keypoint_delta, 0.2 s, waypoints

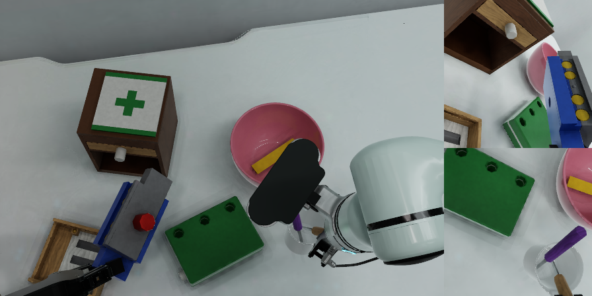R 143 697 205, 3 97 23, 59 -20 79, 11. L -146 687 158, 76 45 47, 60 -77 -23, 19. Camera 806, 0 90 43, 100 0 0

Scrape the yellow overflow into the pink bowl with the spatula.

R499508502506498508492503490 L500500500488515504511486496
